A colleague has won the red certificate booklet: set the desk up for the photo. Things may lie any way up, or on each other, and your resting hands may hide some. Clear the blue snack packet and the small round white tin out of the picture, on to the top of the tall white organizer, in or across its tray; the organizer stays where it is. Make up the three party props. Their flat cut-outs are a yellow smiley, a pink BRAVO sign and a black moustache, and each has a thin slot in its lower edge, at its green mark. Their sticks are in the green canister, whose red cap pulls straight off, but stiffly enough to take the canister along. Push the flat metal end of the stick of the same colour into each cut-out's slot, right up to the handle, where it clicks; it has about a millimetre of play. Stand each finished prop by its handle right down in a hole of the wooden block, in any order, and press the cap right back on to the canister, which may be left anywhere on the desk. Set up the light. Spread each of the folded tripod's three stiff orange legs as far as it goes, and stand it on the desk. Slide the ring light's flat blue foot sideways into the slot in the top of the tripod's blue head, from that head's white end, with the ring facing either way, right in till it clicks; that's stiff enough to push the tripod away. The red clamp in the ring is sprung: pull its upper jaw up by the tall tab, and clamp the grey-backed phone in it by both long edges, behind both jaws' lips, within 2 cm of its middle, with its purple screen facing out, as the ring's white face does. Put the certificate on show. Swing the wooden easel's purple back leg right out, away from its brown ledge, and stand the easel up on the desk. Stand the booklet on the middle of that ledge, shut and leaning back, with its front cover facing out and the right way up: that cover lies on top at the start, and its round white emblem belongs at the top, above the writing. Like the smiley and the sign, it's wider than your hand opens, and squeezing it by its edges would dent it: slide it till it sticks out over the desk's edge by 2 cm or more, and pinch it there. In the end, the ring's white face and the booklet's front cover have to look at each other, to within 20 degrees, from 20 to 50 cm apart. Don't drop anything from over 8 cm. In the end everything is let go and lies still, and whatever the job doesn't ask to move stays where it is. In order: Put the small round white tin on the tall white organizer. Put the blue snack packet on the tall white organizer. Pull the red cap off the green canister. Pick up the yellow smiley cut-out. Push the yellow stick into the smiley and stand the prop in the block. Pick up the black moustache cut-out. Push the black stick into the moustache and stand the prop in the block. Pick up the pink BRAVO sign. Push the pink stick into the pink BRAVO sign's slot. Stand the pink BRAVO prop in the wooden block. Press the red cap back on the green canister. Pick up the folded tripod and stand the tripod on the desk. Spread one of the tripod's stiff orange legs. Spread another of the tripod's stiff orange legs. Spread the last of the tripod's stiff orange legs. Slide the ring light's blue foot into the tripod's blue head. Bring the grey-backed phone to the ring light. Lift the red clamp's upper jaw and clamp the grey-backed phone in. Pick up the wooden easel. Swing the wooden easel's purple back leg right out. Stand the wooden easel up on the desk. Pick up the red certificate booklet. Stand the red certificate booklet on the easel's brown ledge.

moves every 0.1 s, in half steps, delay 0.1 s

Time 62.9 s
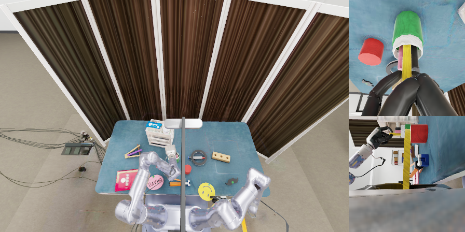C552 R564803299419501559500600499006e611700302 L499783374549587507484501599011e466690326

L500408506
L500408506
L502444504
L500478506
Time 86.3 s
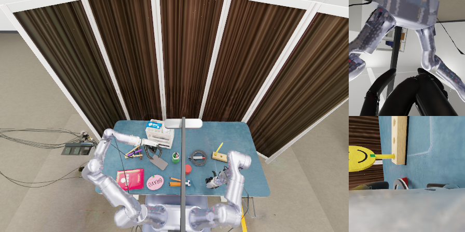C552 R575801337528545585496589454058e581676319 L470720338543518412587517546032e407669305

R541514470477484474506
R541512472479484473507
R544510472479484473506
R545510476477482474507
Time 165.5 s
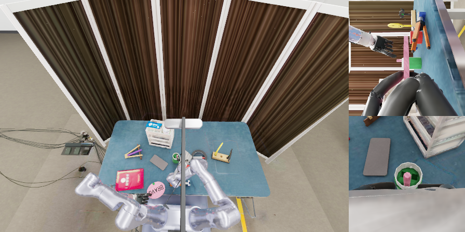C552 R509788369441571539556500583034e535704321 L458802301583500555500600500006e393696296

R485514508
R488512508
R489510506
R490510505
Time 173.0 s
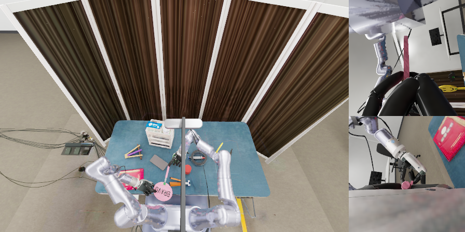C552 R490756339414524454509594533012e564692326 L469774300593472475535590526006e409680312

L499500504
L499500504
L499500504
L499500504
L499500504
R501496496 L500500506
R504494493 L502500504
R508496494
R510500495
R501504499 L499500504
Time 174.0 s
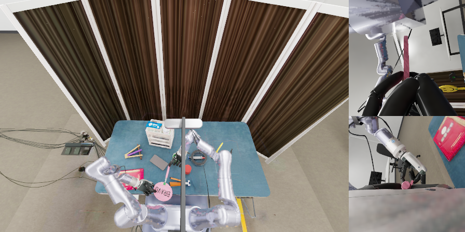C552 R491756338414524455509594533012e564692326 L469774300593471475535590526006e409680312

R493508502
R486504509 L496502496
R485498511 L497504495
R492496509 L497504495
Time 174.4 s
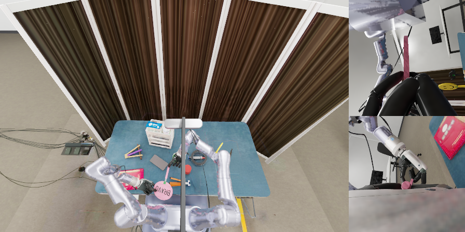C552 R489757338415523453509595531012e563692326 L470774302593471477535590526006e409680312

R502492504 L497502495
R507488501 L497502495
R506494503 L498502496
R502500504 L498504496
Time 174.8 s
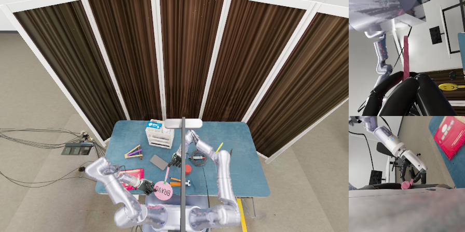C552 R490756337415524453509594532012e563692326 L470774302593471477535590526006e409680312

R500500506 L497504497
R500498506 L498502496
R500498506 L498502496
R500498506 L498502496
R500498506 L498502496
R499498504 L498502496
L498502496
L498502496
hold
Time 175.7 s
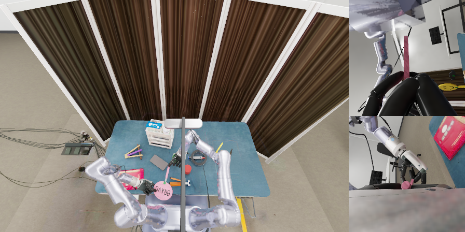C552 R490756338415523454509594532012e563692326 L470774301593471476534590526006e409680312

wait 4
R503496508
R504494514
R504494514
R503498505
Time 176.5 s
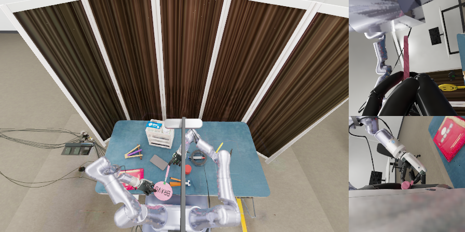C552 R490755340414524454508594533012e563692326 L469774301593472476534590526006e409680312

R503498505
R503498508
R503496511
R503496508
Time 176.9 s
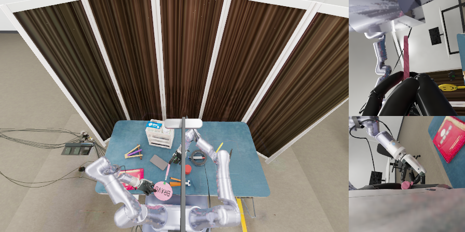C552 R491755342414524454508594533012e562691326 L469774301593472476534590526006e409680312

hold
hold
hold
hold
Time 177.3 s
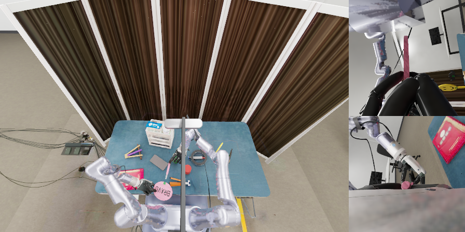C552 R491754343414524454509594532012e561691326 L469774301593472476534590526006e409680312

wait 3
R497506492496498502493
R495510488492498503493
R497508489493500502493
R500506492
R497506489
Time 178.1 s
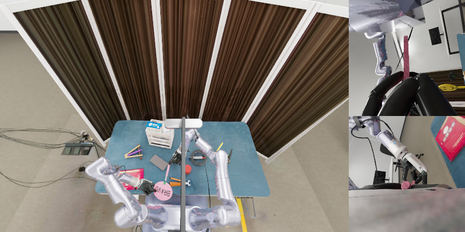C552 R490756341415521452507596529012e560693326 L469774301593472476534590526006e409680312

R498504493
R498504493
R498504490
R500502492
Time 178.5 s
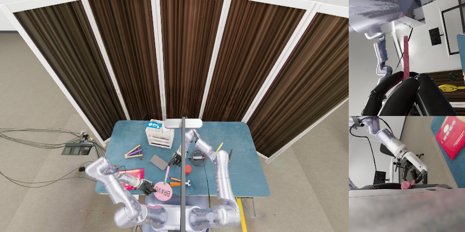C552 R490756339414521453507596529012e561693326 L469774301593472475534590526006e409680312

R501502496 L502498504
R500500497 L502498504
L503498503
L503498503
L502498504
L502498504
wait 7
R502498504
R503496511
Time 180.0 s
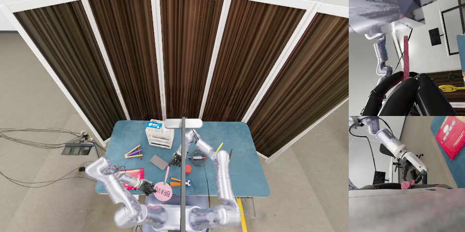C552 R490757339414521453507595529012e562693326 L469774301593472476534590526006e409680312

R504496514
R502498510 L497502497
R502496510 L496504496
R502496515 L497504495
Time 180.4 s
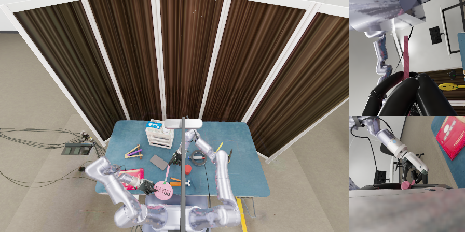C552 R490756340415520452507596528012e560693326 L470774302593471477535590526006e409680312

R504494520 L497502495
R504496517 L497502495
R503498511 L497502495
R502500507 L497502495
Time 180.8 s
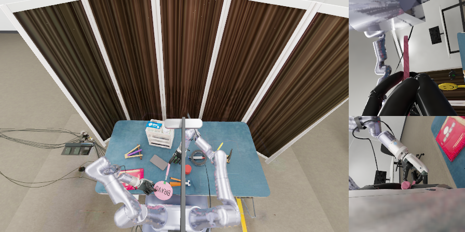C552 R491755342415520452507596528012e558693326 L470774302593471477534590527006e409680312

R502500504 L497502495
R502500504 L498502493
R502500507 L497502495
R502500507 L497502495
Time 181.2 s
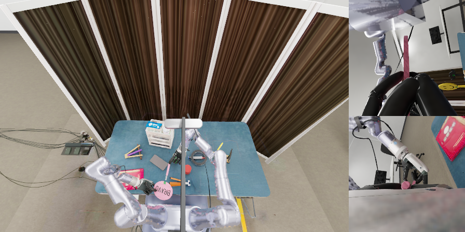C552 R491755342415520452507596528012e558693326 L470774302593471477535590527006e409680312

R502500507 L497502495
R502500507 L497502495
R502500507 L497502495
R502502504 L498502496
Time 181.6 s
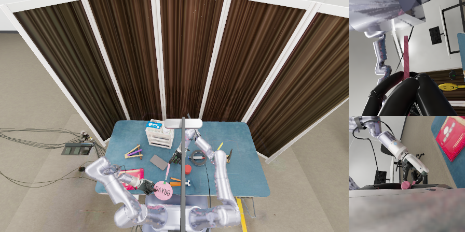C552 R491755343415520452507596528012e558693326 L470774302593471476535590526006e409680312

R502502504 L498502496
R502500507
R502500507
R502500507
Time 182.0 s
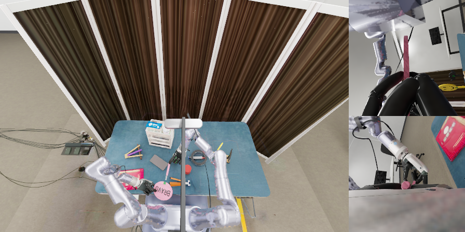C552 R491755342415520452507596528012e558693326 L470774301593472476534590527006e409680312

R502500507
R502500507
R502500507
R500500506
R500500506
R503502505
R503502505
R502500507
R502500507
R502500507
R500504497500502500493
R500506492499504501493
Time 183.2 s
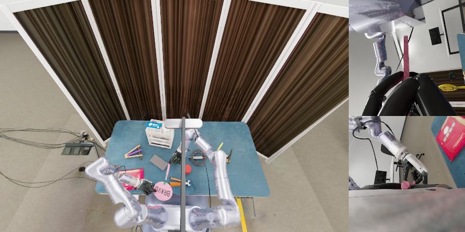C552 R491755342415520452507596528012e559693326 L469774301593472476534590526006e409680312

R501506496
R501504499
R498504496
hold
